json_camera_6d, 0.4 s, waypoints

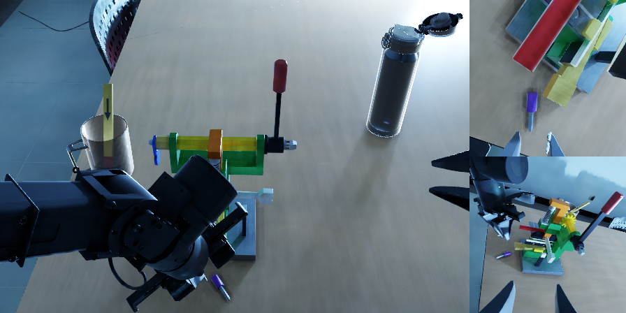R 213 21 495, -91 -5 42, 25 -86 43, 27. L -37 145 643, 21 37 91, 78 -62 8, 19. Camera 600, 0 -76 -65
{"right": {"position": [0.213, 0.021, 0.495], "rotation": [-0.339, -0.499, -0.797, 0.253, -0.865, 0.434], "gripper": 0.027}, "left": {"position": [-0.037, 0.145, 0.643], "rotation": [-0.594, -0.690, 0.413, 0.778, -0.624, 0.075], "gripper": 0.019}}

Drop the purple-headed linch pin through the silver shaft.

{"right": {"position": [0.213, 0.020, 0.495], "rotation": [-0.340, -0.497, -0.798, 0.252, -0.866, 0.432], "gripper": 0.028}, "left": {"position": [-0.040, 0.152, 0.649], "rotation": [-0.598, -0.680, 0.424, 0.778, -0.620, 0.102], "gripper": 0.019}}
